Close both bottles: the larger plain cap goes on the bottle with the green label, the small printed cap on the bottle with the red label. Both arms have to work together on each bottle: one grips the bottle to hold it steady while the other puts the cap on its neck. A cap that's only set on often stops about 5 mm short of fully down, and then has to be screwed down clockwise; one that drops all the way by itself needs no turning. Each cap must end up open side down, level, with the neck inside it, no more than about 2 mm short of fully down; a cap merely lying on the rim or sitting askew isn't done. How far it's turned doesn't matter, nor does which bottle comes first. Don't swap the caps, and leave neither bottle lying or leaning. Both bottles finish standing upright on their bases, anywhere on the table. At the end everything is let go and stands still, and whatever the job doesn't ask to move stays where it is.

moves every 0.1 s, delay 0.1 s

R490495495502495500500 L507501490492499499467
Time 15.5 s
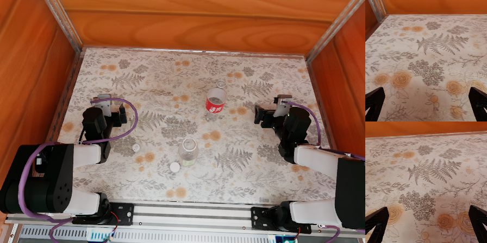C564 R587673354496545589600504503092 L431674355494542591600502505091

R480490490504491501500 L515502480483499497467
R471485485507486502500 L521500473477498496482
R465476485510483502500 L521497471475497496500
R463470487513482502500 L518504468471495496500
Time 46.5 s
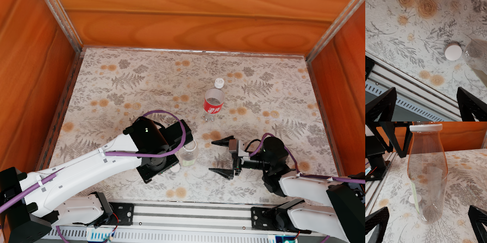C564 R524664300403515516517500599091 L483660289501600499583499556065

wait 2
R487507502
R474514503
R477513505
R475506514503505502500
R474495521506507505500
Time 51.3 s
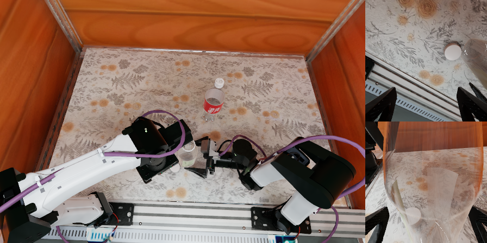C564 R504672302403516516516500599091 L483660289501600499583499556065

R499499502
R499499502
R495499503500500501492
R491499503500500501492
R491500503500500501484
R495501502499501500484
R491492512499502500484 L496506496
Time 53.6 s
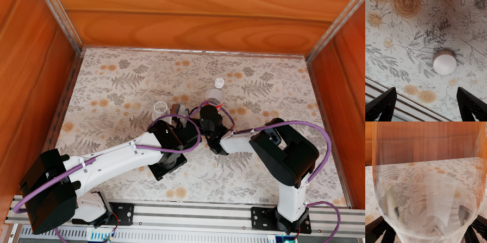C564 R480666333404514525525497597068 L490675292499600498582502557065

R496515514497503498490 L517505510
R496511513498503499490 L517504510
R497511512498503499490 L516504509
R497512512498503499490 L516504509
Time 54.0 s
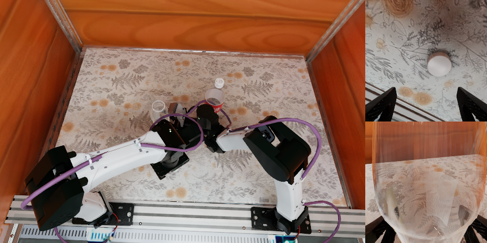C564 R478669336405515526526498597068 L492676294499600498582502557065

R497513512498502499490 L516504509
R498510510498502499490 L515503509
R499507508 L514502508
R501506507 L513501507
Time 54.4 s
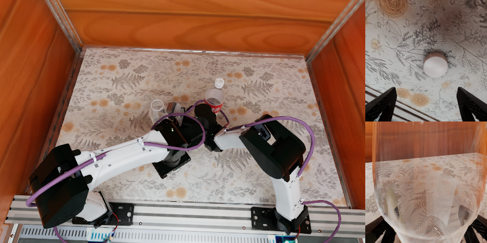C564 R477671338405515526526498596068 L493677294499600498582502557065

R501506507 L512501506
R501506507 L512501506
R501507507498502499490 L511501506
R502507506498502499490 L511501506
R502507506498502499490 L512501506
R502507506498502499490 L511502506
R502507506498502499490 L511502506
R502507506498502499490 L511502506
R501507506 L511502506
R501506505 L511502506
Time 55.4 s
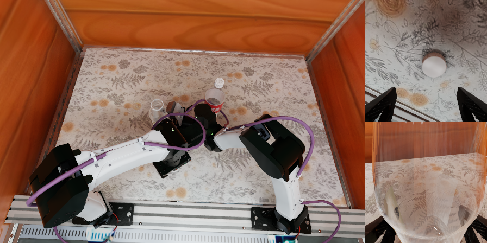C564 R476671339405515527527498596068 L493677295500600498582501557065

R502505503 L510501505
R502506503 L508500504
R502506503 L508500504
R502506502 L508501503
R502506502 L508501503
R502506502 L507501503
R502506502 L507501503
R502506502 L507501503
R502506502 L507501503
R502505502 L507501503
R502505502 L506500503
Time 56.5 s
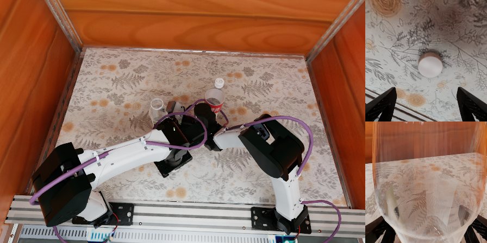C564 R476671339405515527527499596068 L495677295500600499583500556065

R502505502 L505500502
R502505502 L503500501
R502505502
R502505501
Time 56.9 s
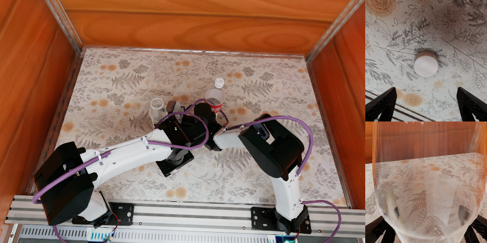C564 R476671339405515527527499596068 L496677296501600499583500556065

R502505501
R502505501
R502505500
R502505500
R502505501
R502505501 L489506492
R502505500 L478511484
R502505500 L476511483
R502505500 L490510492
R502505500 L507509505502500497500
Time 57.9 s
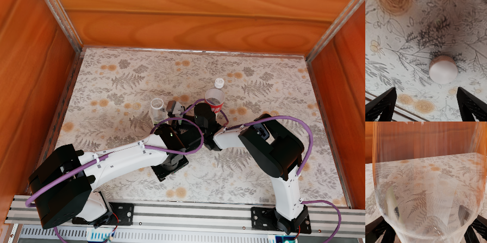C564 R476671340405515527528499596068 L491681293499600498583502556065

R502505500 L511513508
R502505500 L508518506
R502505500 L506517505
R502505500 L504514503
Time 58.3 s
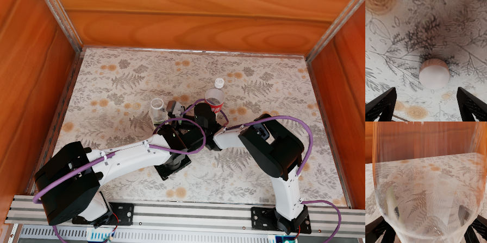C564 R476671340405515527528499596068 L494685295501600499583500556065

R502505500 L502513502
R502504500 L500513500
R501504500 L498513499
R501504500 L497514498
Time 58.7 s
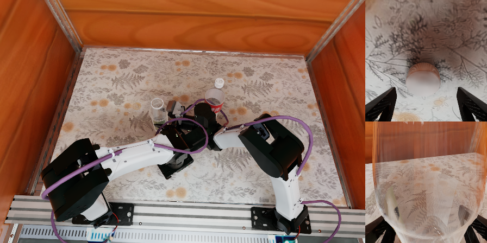C564 R476671340405515527528499596068 L497687296503600500583498556065

R501505500 L496514498
R501505500 L494512497
R501504500 L492510496498500503500
R501504500 L492508495498500503500
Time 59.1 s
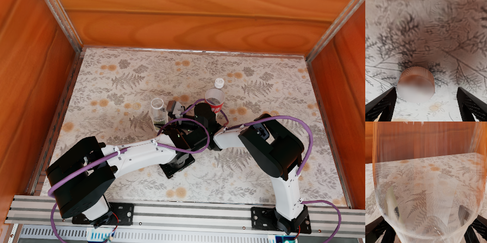C564 R476671340405515527528499596068 L498689297503600501583497556065

R501504500 L491507495498500503500
R501504500 L491506495
R501504500 L492505495
R501504500 L492505495
R501504500 L492505495
R501504500 L492505495
R501504500 L492505495
R501504500 L492505495
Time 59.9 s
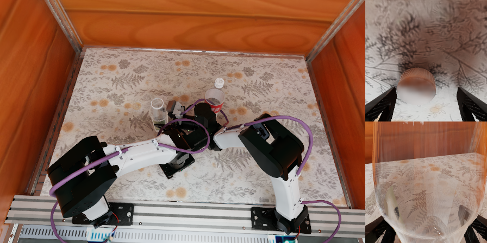C564 R476671340405515527528499596068 L497690297502600500583498556065

R501504500 L494504497
R501504499 L496502498
R501504500 L498501499
R501504500 L498501499
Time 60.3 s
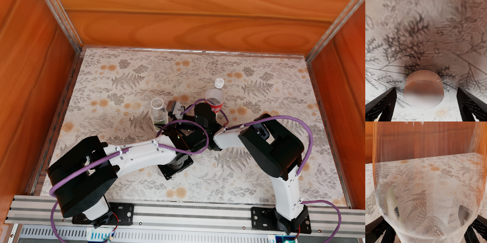C564 R476672340405515528528499596068 L496691296501600499583500556065

R501504499
R501504499
R501504500
R501504500
R501504499
R501504499
R501504500
R501504500 L499498502500500500492
R501504499 L497498503500500500492
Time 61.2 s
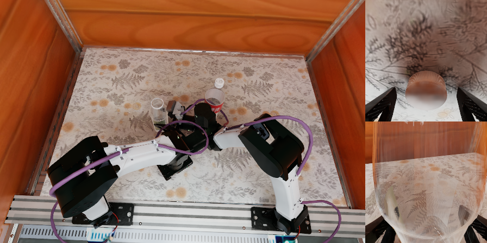C564 R476672340405515528528499596068 L496691296501600499583500556064

R501504499 L497498503500500500484
R501504500 L498498502500500500484
R501504499 L497483503501500499484
R501504499 L495468504501499499484
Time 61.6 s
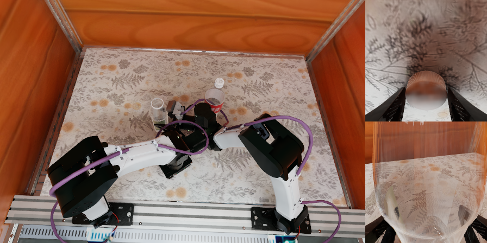C564 R476672340405515528528499596068 L496691296501600499583500556043

R501504499 L493457504501499499484
R501503499 L490447508503498498484
R501503499500500498490 L485444510504497497492
R501502498 L479448509503497499492
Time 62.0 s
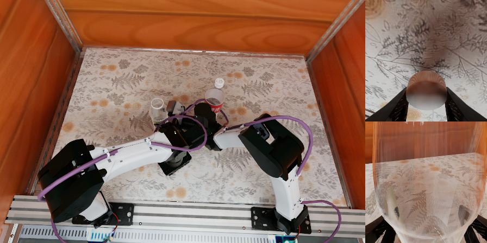C564 R476672340405515528528499596068 L495683297503600500582497557038

R500501496503500497490 L475450509503497499492
R499498495506500495490 L474450510504497499490
R498496493508500494490 L474452509504497499490
R497496492510500493490 L473450510505497499490
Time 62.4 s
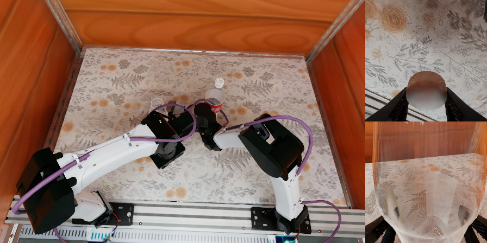C564 R476671340405515527527497596068 L490670301506600503579493561038

R497495491511501493490 L473449510505497499490
R497496491511501493490 L473452509505497499490
R497497490511501493490 L473451510506497499490
R497498490511501493490 L473452511506497499490
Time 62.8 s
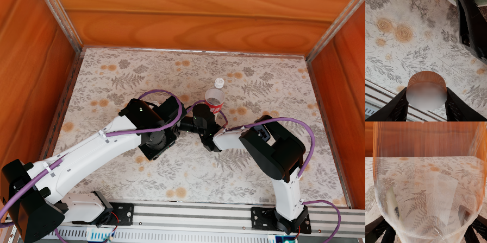C564 R475671338406516529527488596068 L484658306508599508576488564038

R497500490510501493490 L474453511506497498490
R498501490509501493490 L475454516506497498490
R498502491508501493490 L476456518506497498490
R499502491507500494490 L479459519507497498490
